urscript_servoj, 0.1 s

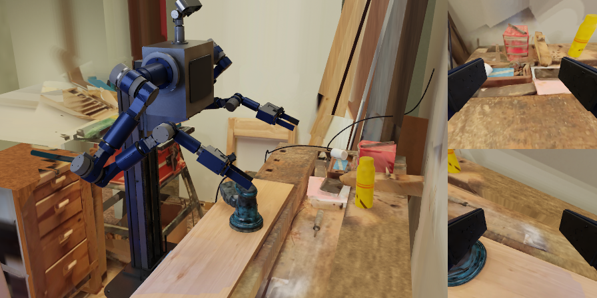R joints -119 56 130 -150 51 69 -10, 476 -387 294, 85 10 -51, 27 -93 26, 86. L joints -45 -88 109 -146 32 33 -20, 452 391 261, 94 -2 -34, -2 -100 0, 86. Torso joints 692. Base. Camera 877 -1637 884, -34 88 -34, 93 36 0
servoj([-2.0736, 0.9826, 2.2735, -2.6155, 0.8885, 1.1973, -0.1804]) # right
rq_move(0) # right
servoj([-0.7792, -1.5426, 1.8998, -2.5404, 0.5541, 0.5780, -0.3559]) # left
rq_move(0) # left
set_torso([0.692])
set_base([0.000, 0.000, 0.0000])

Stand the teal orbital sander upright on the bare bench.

set_base([0.009, 0.002, 0.0009])
